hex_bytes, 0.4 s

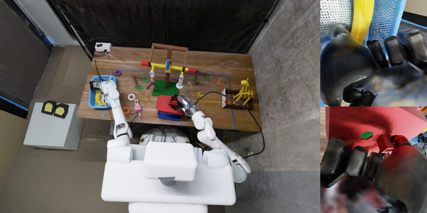R 71 1035 428, -65 75 11, -19 -1 -98, 18, tips -25 -147 237, -25 -174 238, -7 -144 142, 13 -145 137, 32 -150 128. L -512 1222 618, -28 94 -22, -81 -11 57, 53, tips -38 138 234, -39 201 235, -12 152 144, 5 158 133, 24 163 123. Camera 1254, 0 93 36, 100 0 0

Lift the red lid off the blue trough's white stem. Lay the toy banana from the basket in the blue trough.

800800800800800800FFF8008008008008008008008008008008008008008008007D573D8058008008006C1800800800800800800800800800800800800800800800
